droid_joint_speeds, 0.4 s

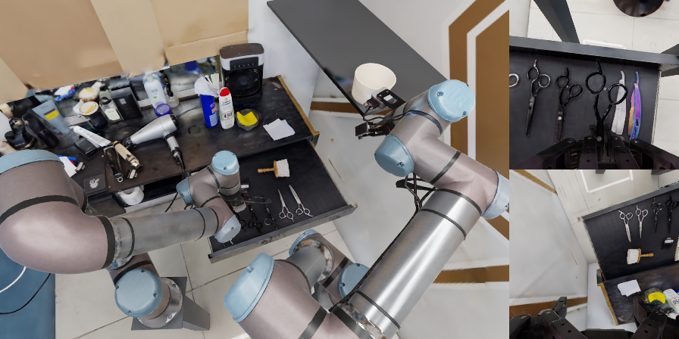R joints 44 -125 111 -95 -70 -41, 379 -372 409, 47 1 -88, 0 100 2, 88. L joints 34 -91 134 -134 -92 -80, 317 59 55, -2 -2 -100, -41 91 -1, 13. Camera -134 -2 1035, 54 -2 -84, -3 -100 1

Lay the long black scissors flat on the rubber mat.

[0.00, 0.00, 0.00, 0.00, 0.00, 0.00, 0.00, 0.62, 0.17, -0.29, 0.13, 0.01, -0.15, 1.00]
